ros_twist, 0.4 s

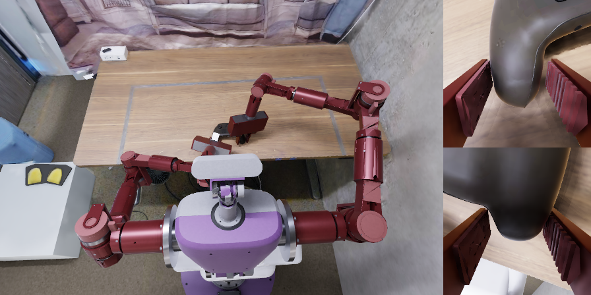R 442 -96 27, -17 16 -97, 27 -94 -20, 40. L 449 30 25, 66 -11 -74, -30 -94 -13, 40. Camera -112 17 1037, 46 -1 -89, -5 -100 -1

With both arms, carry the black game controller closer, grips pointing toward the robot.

right_twist: {linear: {x: 0.001, y: -0.002, z: 0.008}, angular: {x: 0.00, y: 0.00, z: 0.01}}
right_gripper: {position: 0.054}
left_twist: {linear: {x: -0.001, y: -0.001, z: -0.001}, angular: {x: -0.04, y: 0.01, z: 0.04}}
left_gripper: {position: 0.000}
